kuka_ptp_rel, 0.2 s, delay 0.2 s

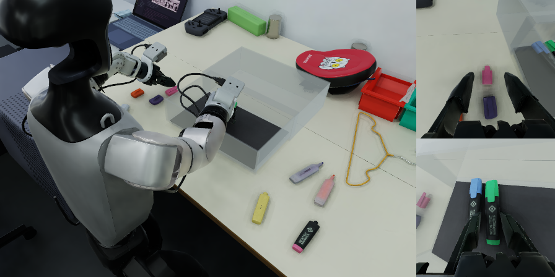R joints -56 7 10 45 33 51 -13, 410 45 26, 58 36 -73, 30 -93 -23, 33. L joints -25 43 -2 8 -35 55 -11, 384 255 58, 77 -11 -63, -12 -99 2, 51. Camera -181 -432 667, 53 48 -70, 68 -74 0

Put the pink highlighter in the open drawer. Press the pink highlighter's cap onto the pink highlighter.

R: PTP_REL {A1 7.86, A2 -5.41, A3 5.00, A4 -21.58, A5 1.37, A6 6.26, A7 1.38}
R: GRIP(32.3)
L: GRIP(51.3)
